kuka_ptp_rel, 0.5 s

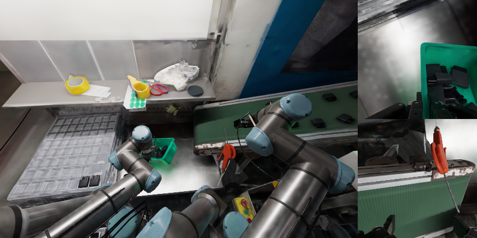R joints 45 -126 111 -96 -70 -41, 378 -294 421, 48 0 -88, 0 100 0, 88. L joints 52 -120 139 -114 -83 71, 323 188 161, 15 3 -99, 94 -32 13, 11. Camera -76 27 949, 68 0 -74, 4 -100 3

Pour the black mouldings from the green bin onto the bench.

L: PTP_REL {A1 20.15, A2 9.51, A3 -1.46, A4 -7.87, A5 -19.11, A6 18.25}
L: GRIP(0.3)
